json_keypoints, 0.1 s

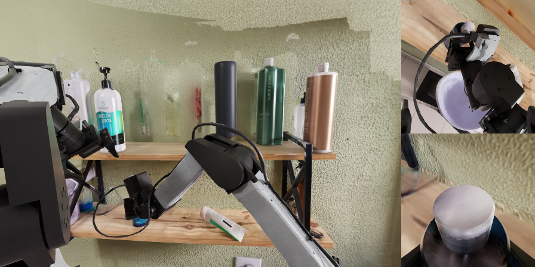R 394 236 81, 82 40 -40, 45 -89 1, 57. L 218 269 298, 63 -17 -76, 33 -83 46, 94. Camera -234 5 444, 99 -1 -16, -1 -100 -2
{"right": {"points": [296.0, 187.6, 129.8, 377.2, 270.6, 80.8, 411.6, 201.8, 81.6]}, "left": {"points": [142.2, 289.5, 388.9, 236.5, 222.0, 324.3, 199.6, 315.9, 272.1]}}

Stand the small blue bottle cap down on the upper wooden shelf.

{"right": {"points": [294.6, 187.5, 152.3, 380.5, 265.5, 108.9, 408.1, 210.3, 108.0]}, "left": {"points": [142.3, 289.5, 389.0, 236.6, 221.9, 324.5, 199.7, 316.0, 272.2]}}
